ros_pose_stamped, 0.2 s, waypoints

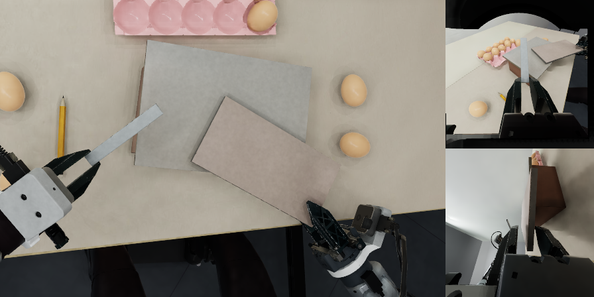R 228 -118 80, 78 63 -1, -1 0 -100, 29. L 292 181 135, 56 -73 -38, -79 -61 1, 14. Camera 305 200 699, 1 -30 -95, 0 -95 30
right_pose: {position: {x: 0.2281, y: -0.1180, z: 0.0801}, orientation: {x: -0.640, y: 0.308, z: -0.302, w: 0.636}}
right_gripper: {position: 0.0286}
left_pose: {position: {x: 0.2924, y: 0.1810, z: 0.1350}, orientation: {x: 0.749, y: -0.363, z: 0.496, w: 0.248}}
left_gripper: {position: 0.0138}

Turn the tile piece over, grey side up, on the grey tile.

right_pose: {position: {x: 0.2206, y: -0.1238, z: 0.0792}, orientation: {x: -0.640, y: 0.309, z: -0.301, w: 0.636}}
right_gripper: {position: 0.0306}
left_pose: {position: {x: 0.2924, y: 0.1809, z: 0.1350}, orientation: {x: 0.748, y: -0.363, z: 0.496, w: 0.249}}
left_gripper: {position: 0.0000}
